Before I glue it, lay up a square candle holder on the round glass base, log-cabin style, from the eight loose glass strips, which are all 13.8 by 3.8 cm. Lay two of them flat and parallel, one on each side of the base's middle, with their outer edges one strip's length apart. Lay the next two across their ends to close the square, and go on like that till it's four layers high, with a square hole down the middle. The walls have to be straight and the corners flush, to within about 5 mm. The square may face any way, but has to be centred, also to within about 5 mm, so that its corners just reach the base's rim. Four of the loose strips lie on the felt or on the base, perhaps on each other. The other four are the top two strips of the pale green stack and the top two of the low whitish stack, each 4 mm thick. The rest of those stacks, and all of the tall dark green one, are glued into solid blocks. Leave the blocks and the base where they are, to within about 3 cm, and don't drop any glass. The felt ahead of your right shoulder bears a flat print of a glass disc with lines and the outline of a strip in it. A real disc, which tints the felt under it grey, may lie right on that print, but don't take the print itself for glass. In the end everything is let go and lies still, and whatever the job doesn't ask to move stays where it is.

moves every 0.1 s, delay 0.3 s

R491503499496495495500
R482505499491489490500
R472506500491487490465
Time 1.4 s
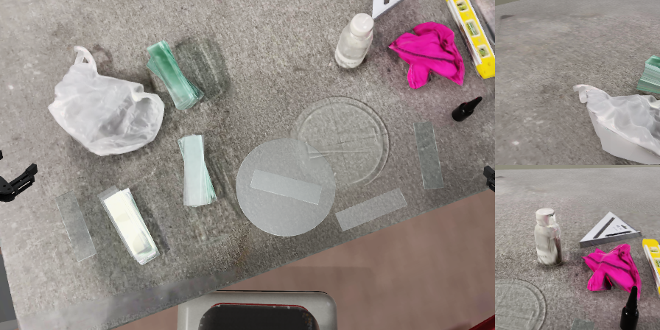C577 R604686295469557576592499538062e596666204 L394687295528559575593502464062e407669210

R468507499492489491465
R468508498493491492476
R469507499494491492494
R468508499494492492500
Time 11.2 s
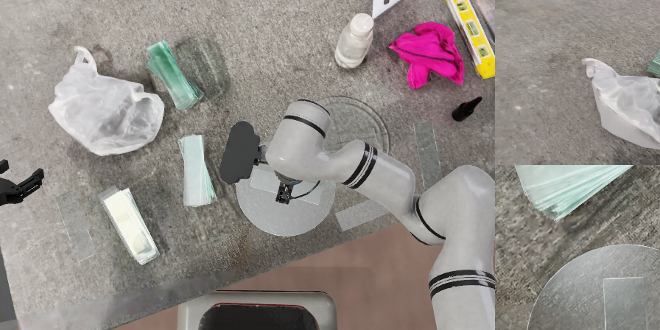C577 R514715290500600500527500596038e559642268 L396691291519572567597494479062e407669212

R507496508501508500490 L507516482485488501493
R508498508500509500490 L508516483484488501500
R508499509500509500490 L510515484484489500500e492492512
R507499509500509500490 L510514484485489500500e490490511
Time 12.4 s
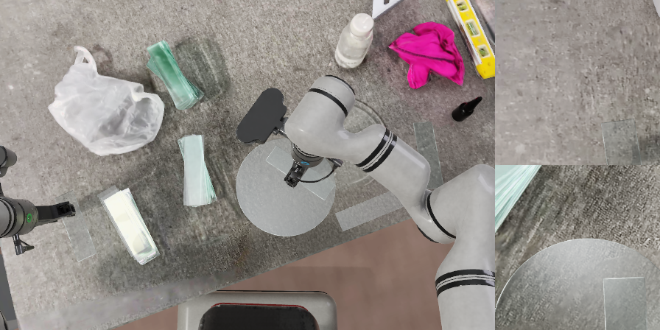C577 R520713296500600499556500583038e562641268 L408708274500599515595495532028e401662225

R502500504501505500490 L502505496496498500500e490491499
R502500504501505500490 L502505497497498500500e488489497
R502500503500504501490 L499502497
R501500503500504501490 L499503498499498500500
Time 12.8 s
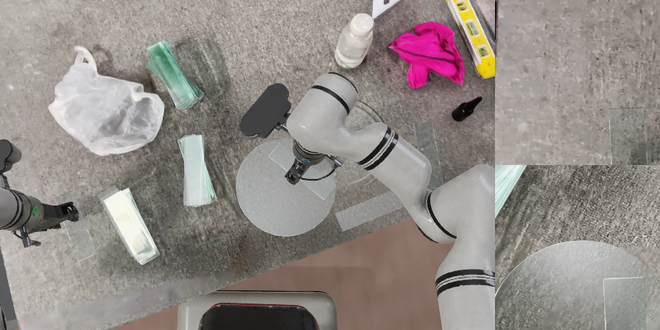C577 R521713298500600500563500578038e562641268 L409711271500600503591499541028e400660228

R502501503500505500490 L501505498
R502501503500505500490 L502506498498499500500e490490496
R500500502500504500490 L501504497e486486496
L497500499
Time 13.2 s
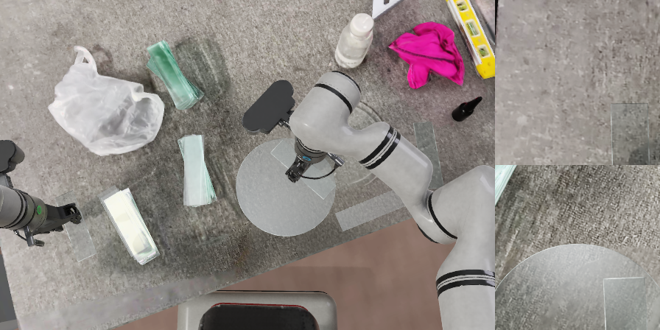C577 R522713298500600500567500574038e562641268 L409713270500600501591500542028e397657227

L498500500
hold
hold
hold
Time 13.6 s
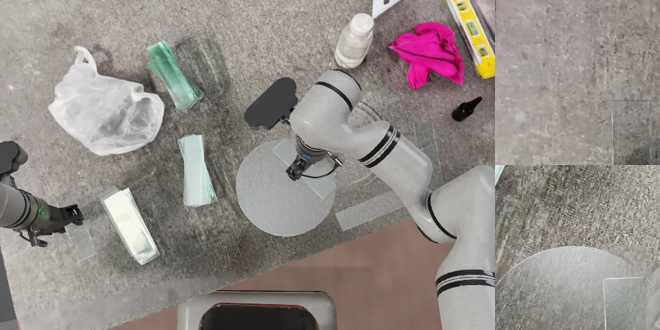C577 R522714299500600500570500571038e562641268 L410714270500600500590500543028e395654226

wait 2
L500502500
L500504500
L499505500
L500506499e490489495
L500506499e489487494
L497502500
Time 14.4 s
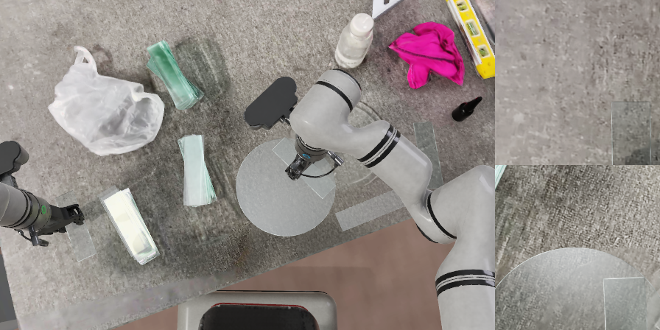C577 R522714299500600500571500571038e562641268 L410715270500600500590500543028e394654226

L497503500
L499504499
L499504499e495494497
L500503499e494492497
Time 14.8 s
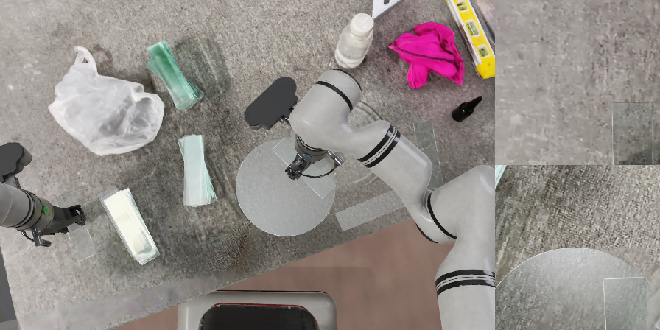C577 R522714299500600500571500571038e562641268 L410717270500600500590500543028e392651225

L498501500
hold
L499502499
L499502499
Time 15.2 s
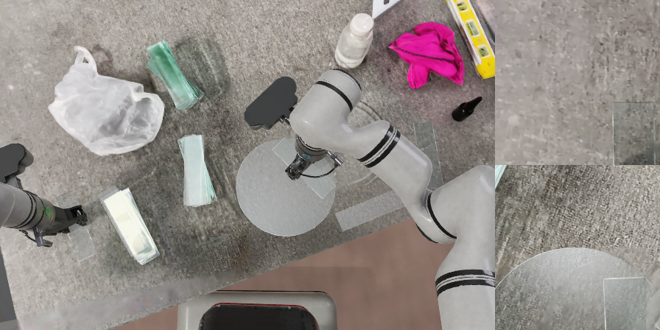C577 R522714299500600500571500571038e562641268 L410718270500600500590500543028e391650224

L500502499
L500502499
L500503499e497496498
L500503499e497496498
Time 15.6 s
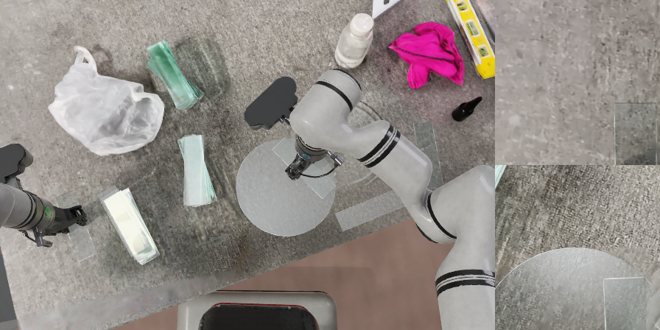C577 R522714299500600500571500571038e562641268 L410718270500600500590500543028e390649224

L500500500
hold
L500499500
hold
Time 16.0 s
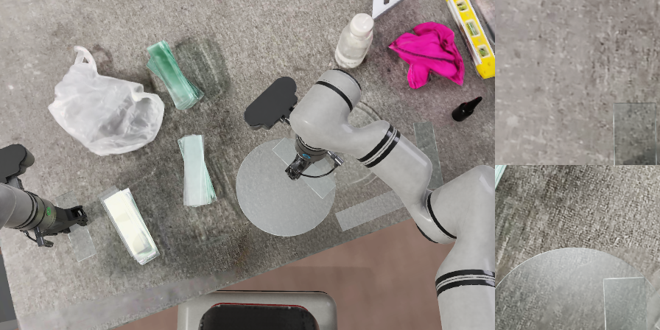C577 R522714299500600500571500571038e562641268 L410719270500600500590500543027e390649224

hold
L500498499
L500497499
L500497500500500500528
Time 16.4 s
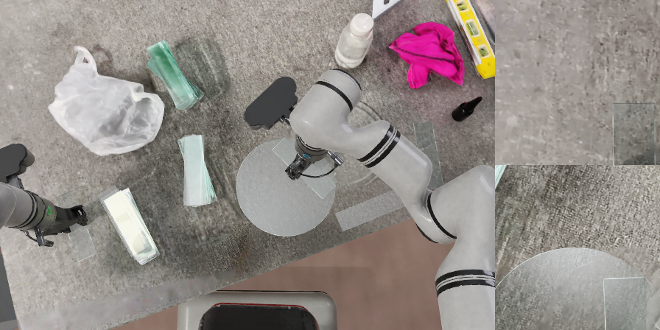C577 R522714299500600500571500571038e562641268 L410719270500600500590500543027e390648224

L500498501501500500528
L500499501501500500519
hold
hold
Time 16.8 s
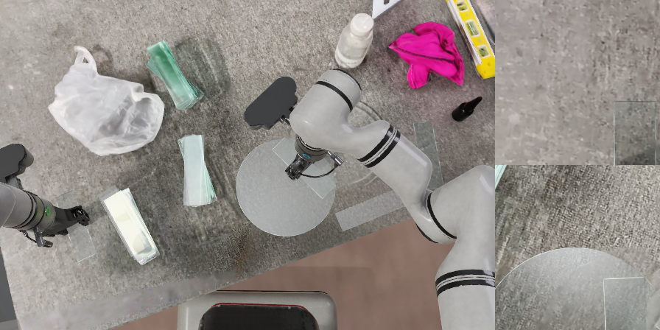C577 R522714299500600500571500571038e562641268 L410718270500600499590500543036e390648224

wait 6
R500504500 L499501500
R500506501 L499503499
R501506500 L499503499
R501506500 L500502499
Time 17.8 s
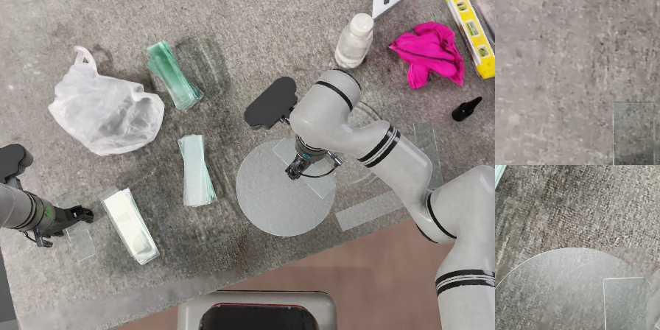C577 R522714299500600500571500571038e562641268 L410718270500600500590500543055e390648224

R501506500 L500502499
R500505500 L500503499
R500505500 L500503499
R500506500
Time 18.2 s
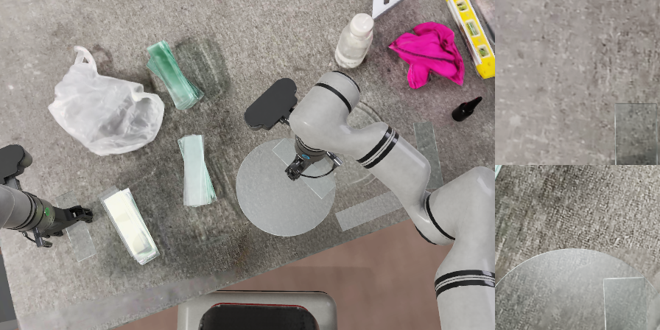C577 R522716299500600500571500571038e562642268 L409718270500600501590500543055e390648223

R501504500
R501502500
hold
hold
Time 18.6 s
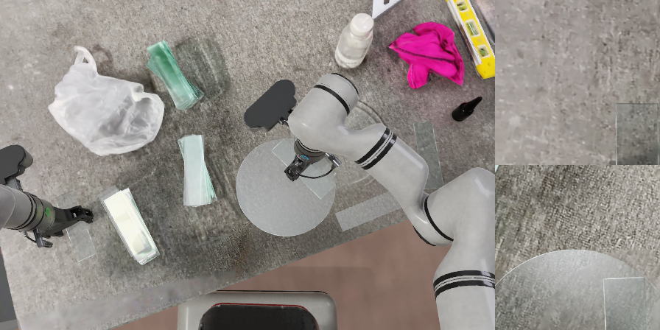C577 R522717300500600500571500571038e561643267 L409719270500600500590500543055e390648223

hold
R501501500501499500514 L500500500500500500474
R501501500500499500510 L500500500500500500474
R501500500500500500507 L500500500500500500482
R499500500 L500500500500500500492
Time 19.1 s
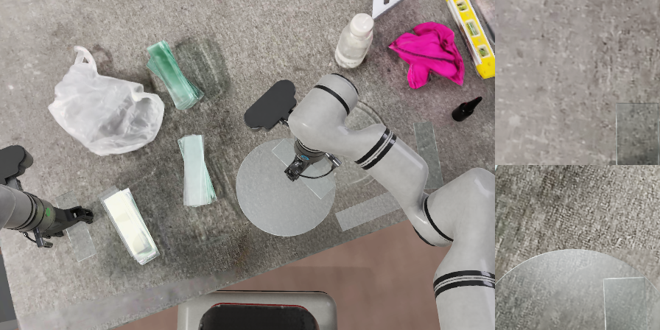C577 R522718300500600500571500571039e562643267 L409719270500600500590500543051e390649223

L500500500500500500492
L500500500500500500492
R501494500 L501494500
R502488499 L501488500
